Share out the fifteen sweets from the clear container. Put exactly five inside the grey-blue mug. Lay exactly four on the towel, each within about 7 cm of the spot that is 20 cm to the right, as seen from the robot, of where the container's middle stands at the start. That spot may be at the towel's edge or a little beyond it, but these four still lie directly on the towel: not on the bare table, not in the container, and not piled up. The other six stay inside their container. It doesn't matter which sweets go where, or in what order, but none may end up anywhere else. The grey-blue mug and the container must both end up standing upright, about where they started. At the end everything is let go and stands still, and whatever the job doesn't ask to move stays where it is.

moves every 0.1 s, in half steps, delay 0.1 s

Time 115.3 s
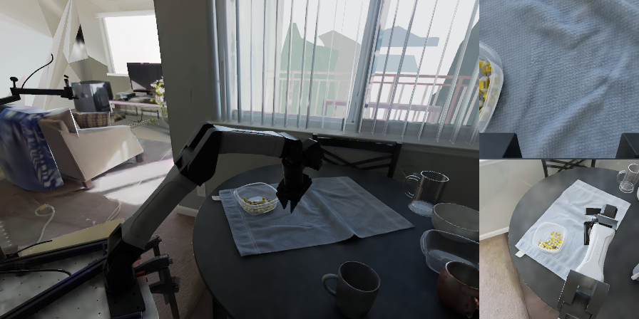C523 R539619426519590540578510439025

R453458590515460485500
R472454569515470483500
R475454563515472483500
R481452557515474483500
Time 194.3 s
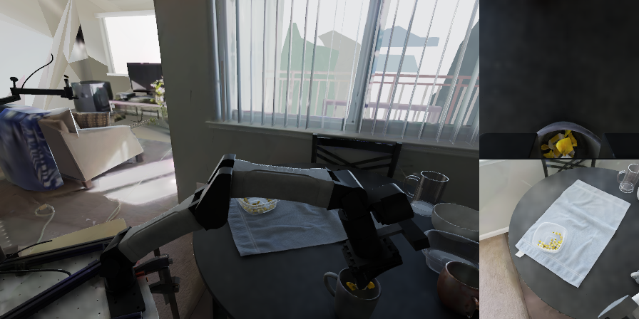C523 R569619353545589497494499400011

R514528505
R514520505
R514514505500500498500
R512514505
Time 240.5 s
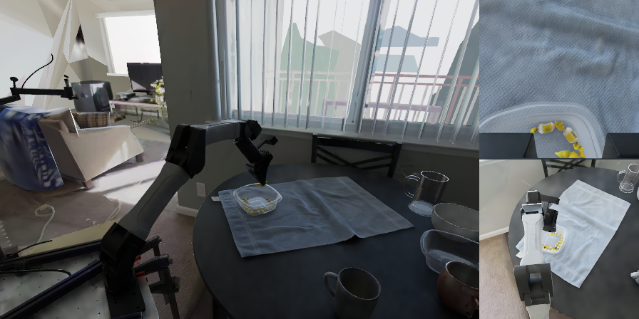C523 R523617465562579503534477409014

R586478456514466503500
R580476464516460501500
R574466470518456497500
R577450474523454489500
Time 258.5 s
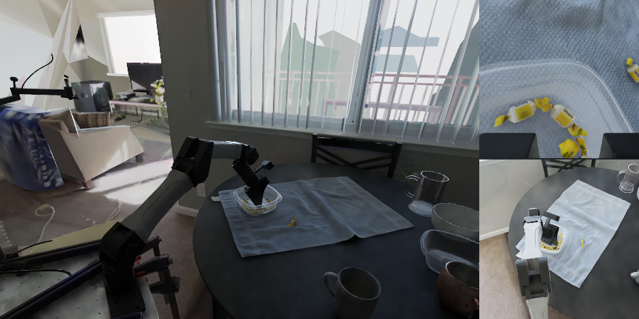C523 R520641458561576478513463408012

R500496502500500500495
R500496502500500500495
R500496500500500500508
hold
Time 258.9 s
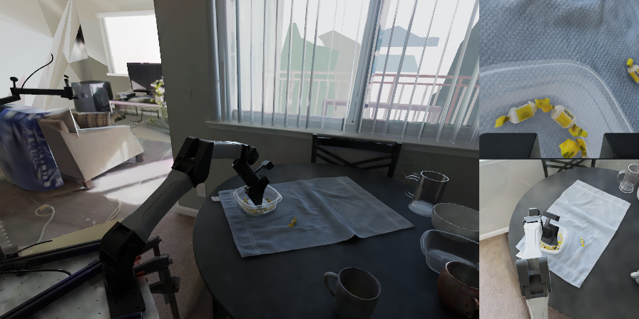C523 R520641458561576478513463408011

hold
hold
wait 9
R504452508508500496500
R509408516516500491500
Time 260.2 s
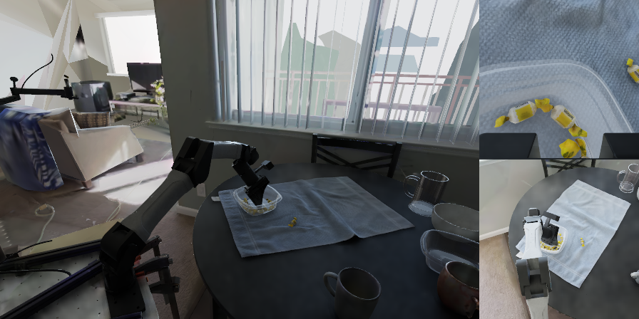C523 R520641458561576478513463408011

R515364523525500483500
R518318531535500478500
R518332533533500478500
R529342516533494484500
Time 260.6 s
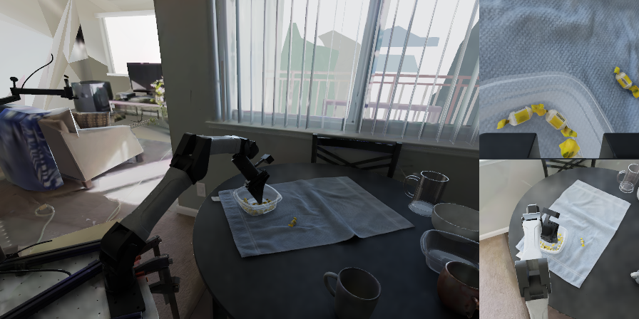C523 R521631459563575482512467406011

R540366496530488494500
R553414475524478505500
R572446462521472511500
R580470456519466511500
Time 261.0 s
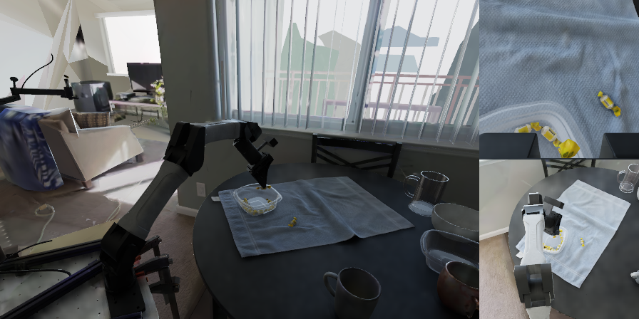C523 R525617457564577492517476404011

R576482462519460511500
R568480469522452505500
R567468479526448499500
R569452480528446491500
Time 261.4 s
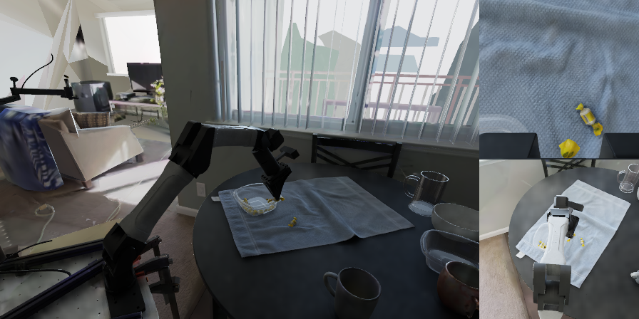C523 R535622445553585501532482407011

R575440478531446486500
R576438472531446480500
R576436468531446478500
R572442464529446473500
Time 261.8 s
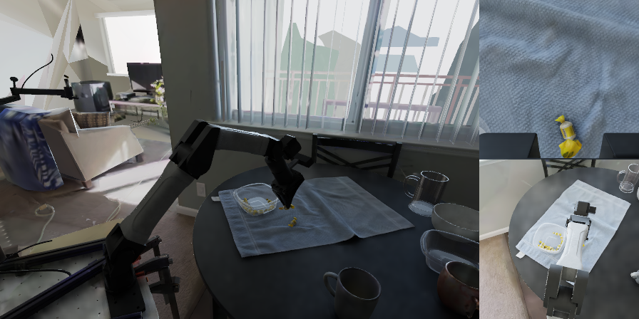C523 R543624435547586518550491414011

R568446463528446469500
R556466467524450471500
R547482474519454473500
R534502494515464479500
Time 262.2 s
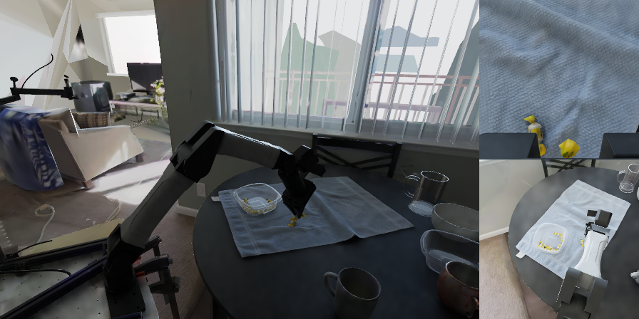C523 R550626424543583535566498425011

R524512505511474485500
R519508515509482488500
R513522513506488492500
R510536509504490496500
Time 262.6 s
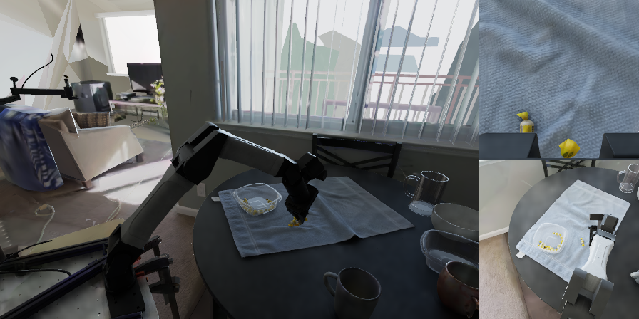C523 R552628423541581542573498432011

R506546506502494500500
R504550502
R504540502500496500500
R506530502
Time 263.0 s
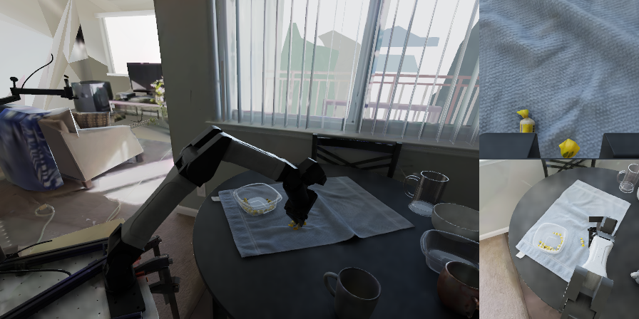C523 R551633423538582542574500433011

R508526502502496498500
R508526502
R506530504
R506530502502496498500
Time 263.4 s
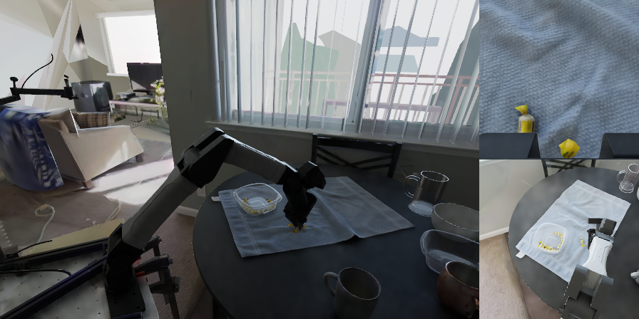C523 R551636423537583542574501433011

R508526502
R508520502
R510516505502496496500
R510510505504496494500
